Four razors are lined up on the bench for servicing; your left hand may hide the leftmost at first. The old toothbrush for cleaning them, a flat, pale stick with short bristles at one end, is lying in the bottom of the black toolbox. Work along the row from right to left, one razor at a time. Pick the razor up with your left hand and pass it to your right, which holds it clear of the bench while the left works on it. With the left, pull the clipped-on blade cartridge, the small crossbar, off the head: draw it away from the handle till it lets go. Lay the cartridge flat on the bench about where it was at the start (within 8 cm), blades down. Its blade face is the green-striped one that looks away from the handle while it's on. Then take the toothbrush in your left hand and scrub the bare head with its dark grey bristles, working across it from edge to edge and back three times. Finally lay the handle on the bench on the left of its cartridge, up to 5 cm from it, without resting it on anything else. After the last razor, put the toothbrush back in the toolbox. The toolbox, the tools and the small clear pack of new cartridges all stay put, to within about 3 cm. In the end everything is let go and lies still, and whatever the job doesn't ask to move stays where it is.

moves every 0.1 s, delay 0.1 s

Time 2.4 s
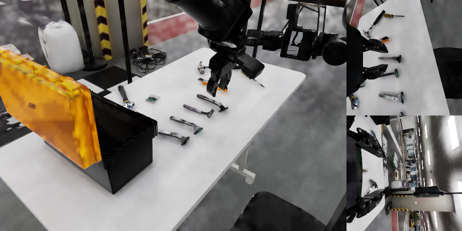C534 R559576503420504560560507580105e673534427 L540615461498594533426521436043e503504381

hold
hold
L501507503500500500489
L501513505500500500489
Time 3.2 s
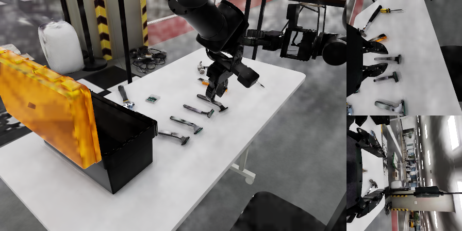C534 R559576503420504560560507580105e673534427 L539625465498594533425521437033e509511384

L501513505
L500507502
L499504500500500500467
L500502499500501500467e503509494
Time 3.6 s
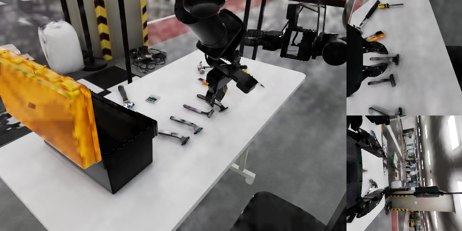C534 R559576503420504560560507580105e673534427 L539630467499594533426521437028e514515385

L500501499499501500478e502509493
L500501499499499499487
L499501499500499500487
L499501499500499500487
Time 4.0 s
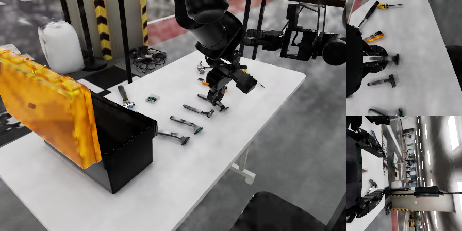C534 R559576503420504560560507580105e673534427 L540631467499594533425521437014e514517384

hold
hold
hold
L499493499
L499486499
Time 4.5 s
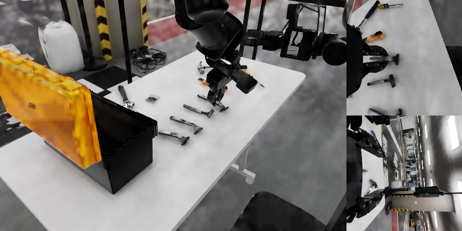C534 R559576503420504560560507580105e674534427 L540631466499595533425521437014e514517383

L500473502500495495490
Re505498513 L499463503501489490490
Re506497515 L495468501501477480490e483505468
R498500499 L495477498500468470490e489514460
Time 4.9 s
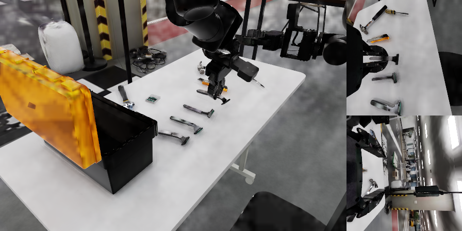C534 R559575503420504560561507579105e674534428 L539621465506595532437528428014e508516377

R500501500 L493484496499463465490
L493485497499461465490
L492486497499461465490
L493486495499461465490
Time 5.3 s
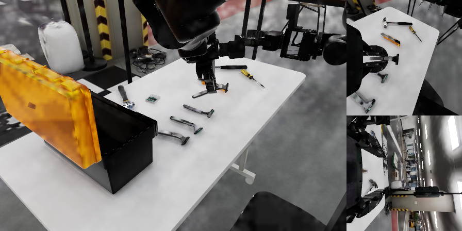C534 R559576503420504560560507580105e675534430 L537614463532586540501542409014e506522361

Re503498509 L490485494498460466490
Re503498509 L490484493496459467490
R498501494495498500460 L489482492494458470490
R497502490490496501460 L488479490492458472490
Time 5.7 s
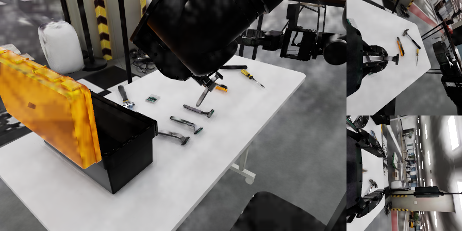C534 R559576503420505560560509580103e676533432 L532608460541569560569519430014e509528344

R492502478479491503460 L488477489490458473490
R490504470469488504460 L487476489490457473490e527516471
R487502463465486504465 L488476490489460471490e531519481
R488503463464485504475 L488478490488462468490
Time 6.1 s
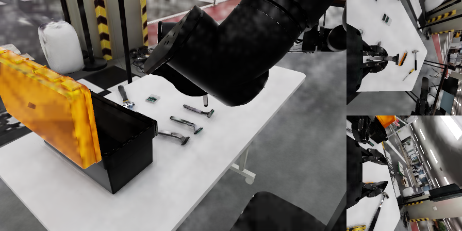C534 R556578494413520544549541577053e682528437 L527601454526566570596476486014e517533332

R488502464464485505487 L486479493486469464490
R488503465464486504495 L487482493485475459490
R488504465465485504500 L482483494483476458490
R487503467465485504500 L483483494483477457490
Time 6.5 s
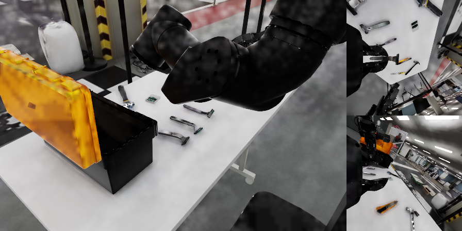C534 R551580477405528510529582550034e684523449 L525594450534567566565432535014e525539336

R489507470465486503500 L485484495485478456490
R488507468465485503500 L487486493484478455490e487493505
R488509468464485503500 L490491494487483466490e488494495
R488509469464486503500 L494497493489489475490
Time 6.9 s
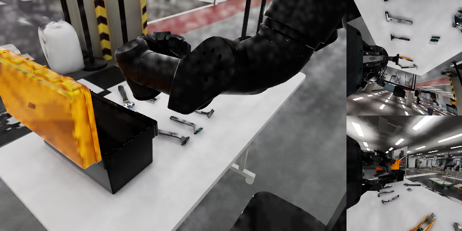C534 R546580462404516475516599503034e675526460 L520587448551555566506421561014e525540344

R488510470466486503500 L499501496495496489490
R488510471467486503500
R490508481477490501500
R493507489486494499500
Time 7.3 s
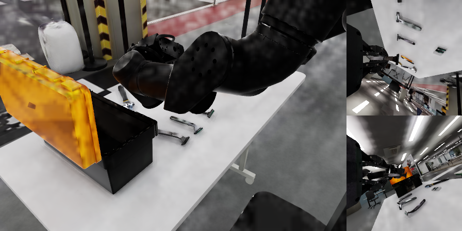C534 R541582449411492454514590458034e656535466 L519587446555551566490426566014e524539343

R498505496494497499500
R500505499
R501504500
R502504499
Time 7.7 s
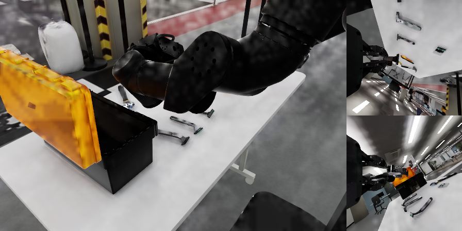C534 R540582447413487452515586451034e649537467 L519587446555551566490425566014e524539343

R502504499
R502504500
R501503500
R501502500
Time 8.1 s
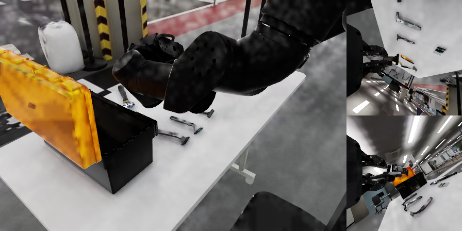C534 R540583447413488452515586451034e649538467 L519587446555551566490425566014e523539343

hold
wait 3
R495499498
R489498497499500501500
R480496492
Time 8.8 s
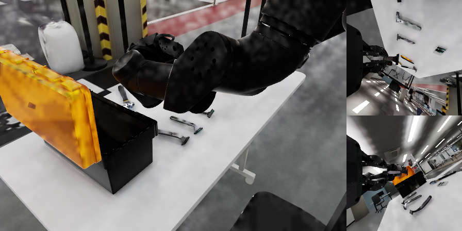C534 R539584447413489452516586451034e648538467 L519587446555551566490425566014e523539343

R475496489499500502500
R481496492
R489498495
R495500498500500500466
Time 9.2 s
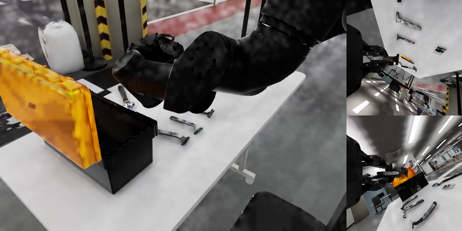C534 R532582444413487452514586450034e643540465 L519587446555551566490425566014e523539343

R497499499500500501466
R499499500500500500477
R499499500500500500486
R499499500500500500486
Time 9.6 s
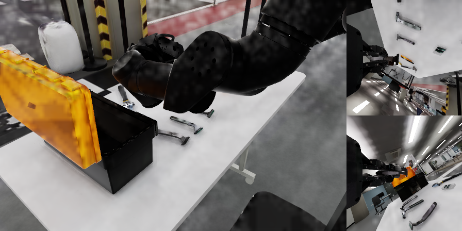C534 R531582443413487452515586450014e642540465 L519587446555551566490425566014e523539343

R499499500500500501486
hold
hold
hold
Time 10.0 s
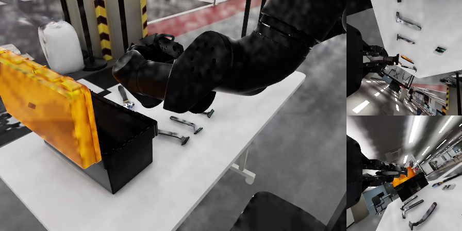C534 R531582443414486452514586451014e642540465 L519587446555551566490425566014e523539343

hold
L500500500500500500540
L500500500500500501540
L497497496500500501540
L494495493500499500522
R498500503499506496490 L487494494499494504510
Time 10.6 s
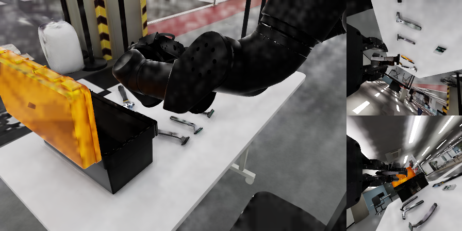C534 R530582443414486452514586450014e643540464 L519586446555551566491425566053e524539342

R494500506498512493490 L484494497499490508500
R492499509496523487490 L486499509500482515500
R487498514495533482490 L487505521501475521500
R494493506494526487490 L494505528502475521500
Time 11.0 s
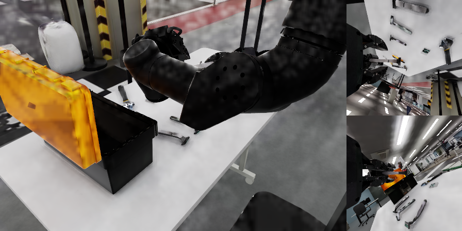C534 R525583449403500477513583445014e654541454 L511586448530561574491425566060e533543335

R497491503495518493490 L494507529502476520500e549511496
R498497504499509496490 L496509527502484513500e523504501
R500497498 L504512524501493507500
L500510517500496503500
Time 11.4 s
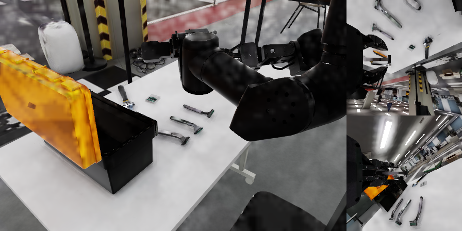C534 R523581450400509498509579439014e663541437 L508590459492562578491422562060e550547334

L501507512
L498503506e486498498
Re502499505 L499501502e486497495
Re502499506
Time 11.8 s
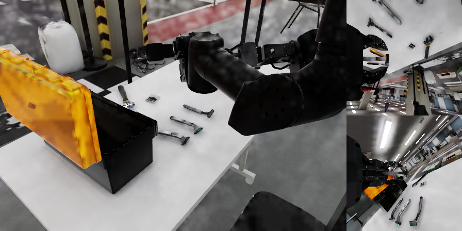C534 R523581451400510498509579439014e663540437 L508593463490562578490422561060e550547336

hold
hold
L498499500
hold
hold
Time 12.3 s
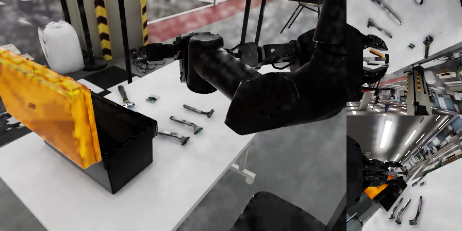C534 R523581451400510498509579439014e664540438 L508593463490562578491422561060e548547336

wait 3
L499501503
L499503505
L500506508500501500500
L500508511e484497504
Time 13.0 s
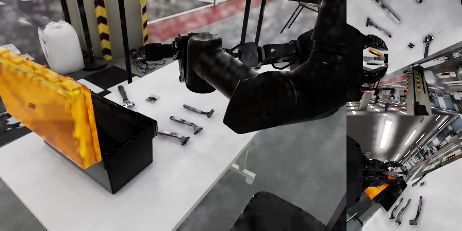C534 R523581451400510498509579439014e664540438 L507594464490562578491421561060e547547337

L500506509e483497502
L500505504
L502503502500501500460
L501502501500500500460
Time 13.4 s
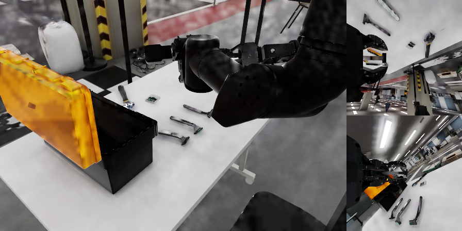C534 R523581451400510498509579439014e664540438 L507595467490562578492421561055e543546338

L501502500500500500460
L501501500500500500462e493498497
L501501500500500500462e493498498
L501500500500501500462
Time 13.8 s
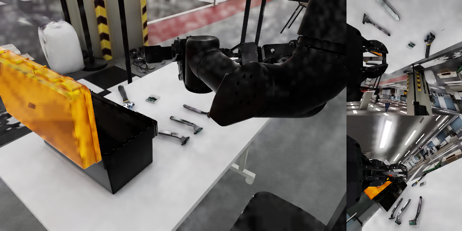C534 R523581451401510498509579439015e664540439 L507596467490561578491421561039e542546338

L500501501
L498502502
L493505505
L489508508
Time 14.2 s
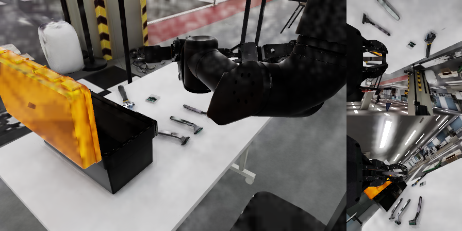C534 R523581451400510498509579439015e664540439 L506596468491561578492421561039e541546338

L491507508
L493505506e485495505
L496503503e487496501
L497502500
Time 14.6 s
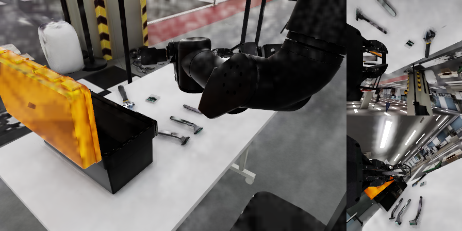C534 R523581451400510498509579439015e664540439 L503598471491561579491421560039e538545341

hold
L499502499
L499502499
hold
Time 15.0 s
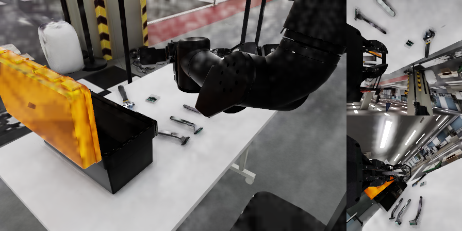C534 R523581451400510498509579439015e664540439 L503599471491561579492421561039e537545341

hold
hold
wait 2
R507500504
R513499508
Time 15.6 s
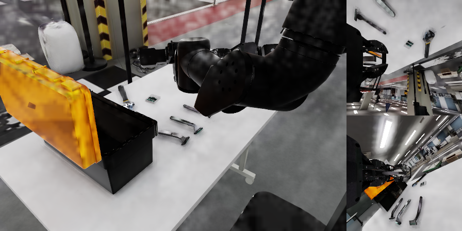C534 R524581451400510498509579439015e665540439 L503599471491561578492421561039e536544341

R528496520
R540493528
R548495534 L495499499499501501490
R551495534 L490499497e486495497
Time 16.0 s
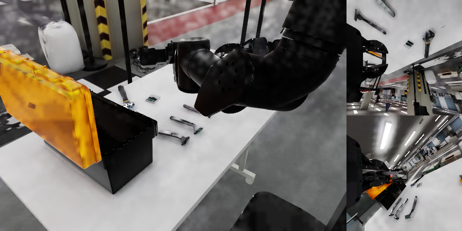C534 R536579459400509498509578438015e672534444 L503599471491561578492421561039e535544341

R552495535 L494503495499509505490e476490495
R552495535 L501507493498518510490
R550497534 L516511491496527515490
R547498532 L529512492495533519490
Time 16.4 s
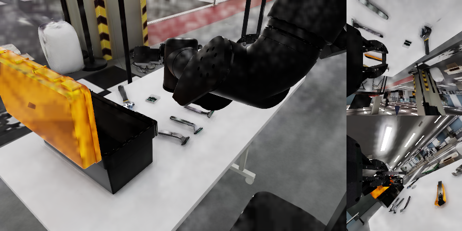C534 R556576473400509498508579439015e683523452 L503601468499563578511423562039e526540340

R534499523 L536514492494535520490
R522500515 L536514492494536519490
R511500507 L536513492495536519490
R504501503 L535513492495535520490
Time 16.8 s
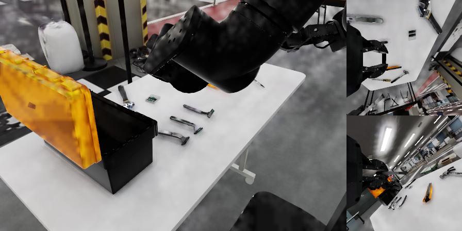C534 R568575481400509498509579439015e687516457 L518607465519571568561437548039e516534345

L537514491495536520490
L539511494495537519490
L538511494495536519490
L538511494495536519490
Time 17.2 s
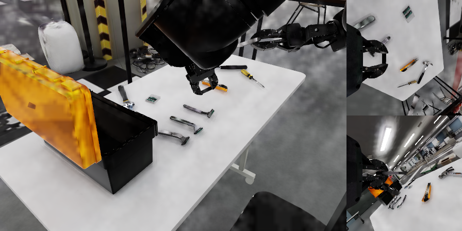C534 R569575481400510498509579439015e687516457 L532613461527582550592463511039e510528356

L539513492495537519490
L538512492495537519490
L536514491495535519490
L534516492496533518490e518492539
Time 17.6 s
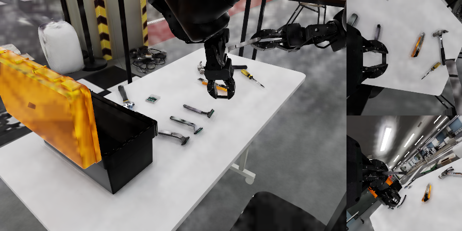C534 R569575481401510498509579439015e687516457 L547619457524593529592488463039e511522372

L524521494497523512490e519500527
L515526495498514507490
L504525497499506504490
L503520498
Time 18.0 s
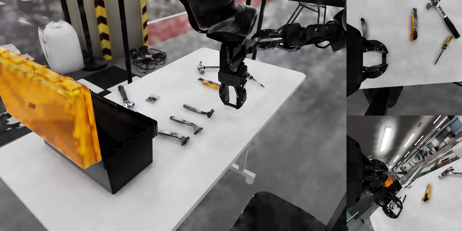C534 R569575482401510498509579439015e687516457 L555627456516597520579500438039e517521382

L501513499
L502507499
L503503500500500500516
L502501501500500500516e505506497
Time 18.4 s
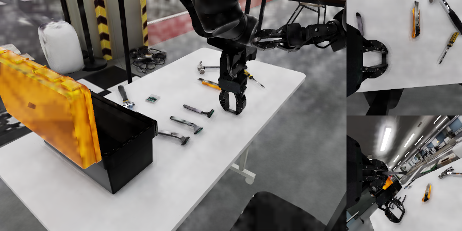C534 R569575481400510498509579439015e687516457 L555632455515597519578500438039e520523383

L502501501500501500514e504506497
L503500500500500499506
hold
hold
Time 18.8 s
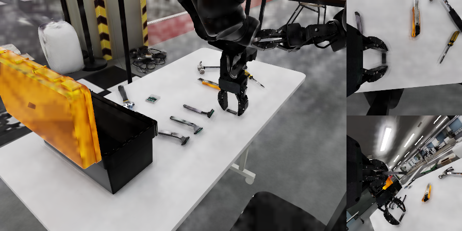C534 R569575481400510498509579439015e687516457 L556633455516597519578500437053e521524382

L501494501
L501489501
L500476501501497500495
L499466502502495501495
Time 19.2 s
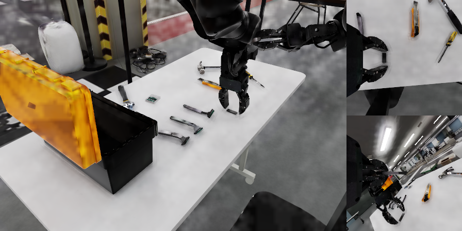C534 R569575481400510498509579439015e687516457 L556629455515597519578500438053e520525381

L500469504506483501500
L501477504510471501500
L505491497512461500500
L507498497513455500500
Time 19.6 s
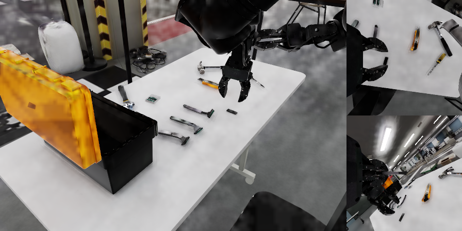C534 R569575481400510498509579439015e687516457 L553618457502594534593511466049e524532371

L509504493512455498500
L509503495513457498500
L507503495509470499500
L508504495505482498500e520504489
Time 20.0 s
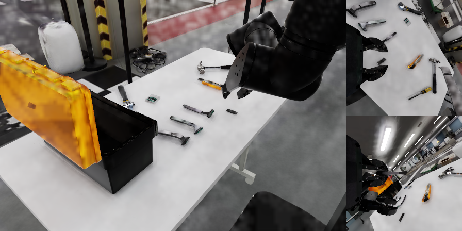C534 R569575481400510498509579439015e687516457 L553618457475586544595513528049e547547354

L501501499502491500500e503501497
L501502498
hold
hold
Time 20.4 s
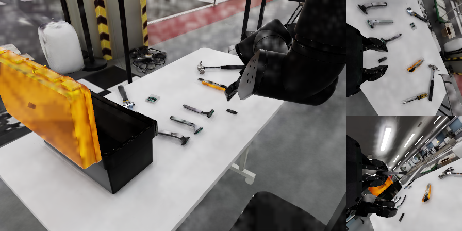C534 R569575481400510498509579439015e687516457 L554618456470585544591512540049e552548352

hold
L499499502501500500500e500500500
L492494507503499499500e500500499
L481487512504498499500e501500499
L468480515506496499500e501500499
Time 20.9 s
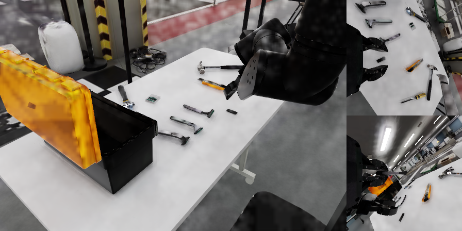C534 R569575481400510498509579439015e687516457 L552617458471584546591510540049e552548352

L458474517508495498500e502500498
L446471513508493499500e503501497
L435468507509491500500e503501496
L427468498508490500500e503501495
